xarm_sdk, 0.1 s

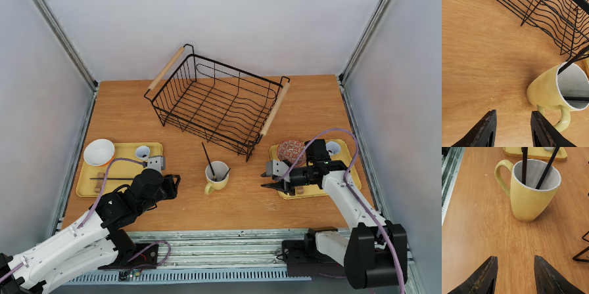R 200 -151 134, 12 84 -52, 99 -7 12, 31. L 206 141 152, 66 -37 -65, -9 -90 43, 29. Camera -130 -22 951, 49 1 -87, -2 -100 -2
right.set_servo_cartesian([199.8, -151.3, 134.3, 167.1, -57.5, 97.0])
right.set_gripper_position(281)
left.set_servo_cartesian([205.5, 140.8, 152.4, 146.6, -39.2, 16.8])
left.set_gripper_position(271)

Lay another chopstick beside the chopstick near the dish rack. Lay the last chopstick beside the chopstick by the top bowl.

right.set_servo_cartesian([205.6, -117.7, 156.3, 156.1, -68.7, 106.4])
right.set_gripper_position(293)
left.set_servo_cartesian([218.9, 104.9, 175.5, 144.8, -52.7, 11.5])
left.set_gripper_position(282)
